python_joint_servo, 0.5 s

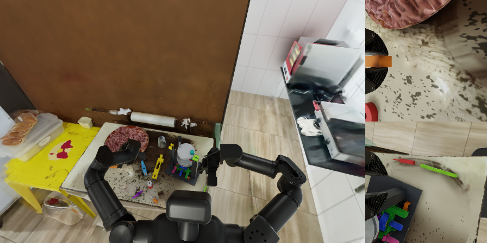R joints -102 -52 98 -121 10 -19 74, 391 -105 205, 17 11 -98, 0 99 11, 25. L joints 72 137 38 -87 14 48 -60, 487 487 68, -5 50 -87, -100 -10 0, 18. Camera -121 26 1207, 68 1 -73, 4 -100 2
right.servo_j([-1.776, -0.909, 1.717, -2.104, 0.173, -0.336, 1.297])
right.gripper.move(0.025)
left.servo_j([1.257, 2.388, 0.663, -1.512, 0.245, 0.832, -1.039])
left.gripper.move(0.018)

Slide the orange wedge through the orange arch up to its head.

right.servo_j([-1.776, -0.912, 1.716, -2.104, 0.172, -0.338, 1.297])
left.servo_j([1.204, 2.406, 0.615, -1.657, 0.175, 0.850, -1.018])
left.gripper.move(0.000)
